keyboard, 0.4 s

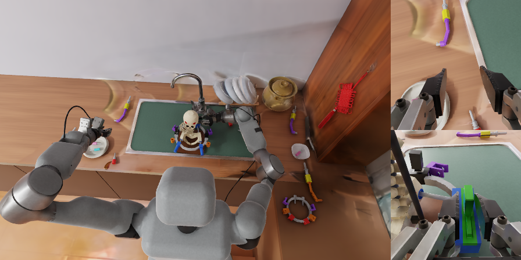R -4 1130 809, -92 37 13, 14 0 99, 21. L -457 996 661, 4 73 68, 97 13 -20, 37. Camera 1227, 0 84 55, 100 0 0

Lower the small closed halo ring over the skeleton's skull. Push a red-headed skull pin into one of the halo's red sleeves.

R> d65 r30 s37 k1 e2 l3 z19 L> a24 f70 s64 i5 q7 l3 x1
